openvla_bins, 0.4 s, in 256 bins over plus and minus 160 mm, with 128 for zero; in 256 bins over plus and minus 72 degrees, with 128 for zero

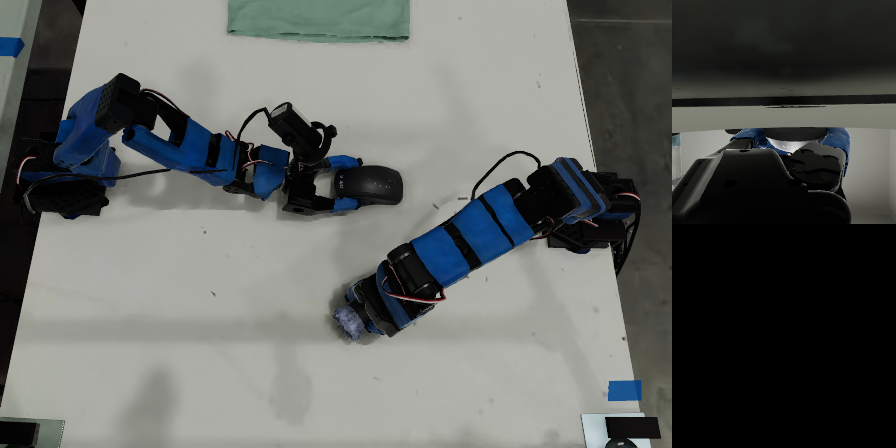R 37 106 630, -20 42 88, 52 81 -27, 35. L 20 -44 694, 93 20 31, 9 -94 32, 49. Camera 657, 3 -34 -94

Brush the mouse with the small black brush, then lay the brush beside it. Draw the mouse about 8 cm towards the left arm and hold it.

134 101 120 134 103 99 43 94 126 128 128 129 128 76
